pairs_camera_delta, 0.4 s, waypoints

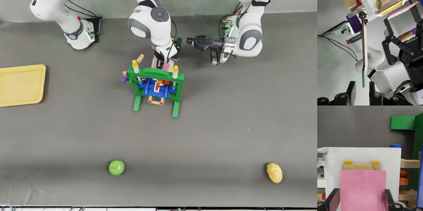R 14 -221 1038, 2 34 94, -17 93 -34, 61. L 160 -340 996, -98 -15 10, -18 71 -68, 20. Camera 1061, -4 -32 -95

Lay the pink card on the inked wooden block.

R: position x=+3 y=-3 z=+7 rotation rx=+1.5 ry=+0.7 rz=-0.3 grip=-40 | L: position x=+0 y=+0 z=+0 grip=+1
